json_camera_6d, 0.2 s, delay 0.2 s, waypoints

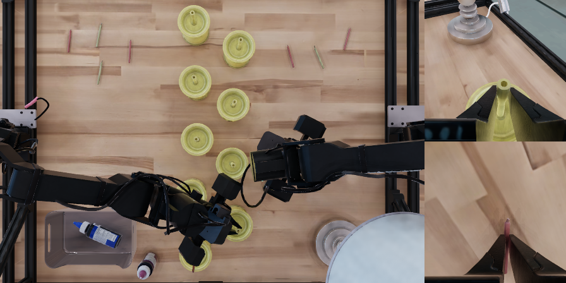R 179 39 817, 1 2 100, 46 -89 2, 3. L 48 185 739, 75 42 51, -48 88 -1, 9. Camera 852, 0 0 -100
{"right": {"position": [0.179, 0.039, 0.817], "rotation": [-0.887, -0.461, 0.024, 0.461, -0.887, 0.015], "gripper": 0.003}, "left": {"position": [0.048, 0.185, 0.739], "rotation": [0.452, 0.235, -0.860, -0.479, 0.878, -0.012], "gripper": 0.009}}

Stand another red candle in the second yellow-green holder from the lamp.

{"right": {"position": [0.167, 0.046, 0.798], "rotation": [-0.923, -0.360, -0.134, 0.352, -0.932, 0.081], "gripper": 0.000}, "left": {"position": [0.048, 0.185, 0.739], "rotation": [0.453, 0.233, -0.861, -0.477, 0.879, -0.013], "gripper": 0.002}}
